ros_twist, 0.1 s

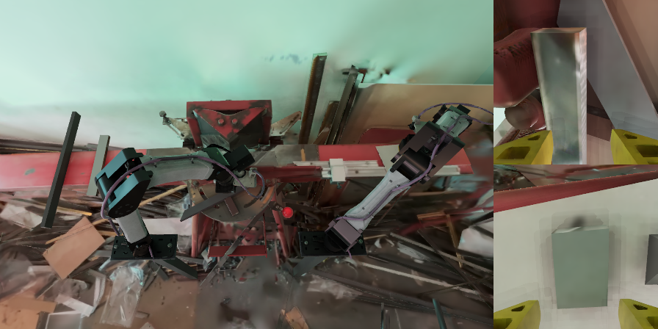R 317 -645 40, 15 1 -99, -9 -100 -2, 46. L 213 29 48, 26 -5 -96, -96 3 -27, 35. Camera -183 -44 919, 47 1 -88, -2 -100 -2

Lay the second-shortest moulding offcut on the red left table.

right_twist: {linear: {x: -0.036, y: 0.094, z: 0.089}, angular: {x: 0.13, y: -0.06, z: 0.05}}
right_gripper: {position: 0.046}
left_twist: {linear: {x: 0.013, y: -0.004, z: -0.034}, angular: {x: 0.00, y: 0.01, z: -0.03}}
left_gripper: {position: 0.034}
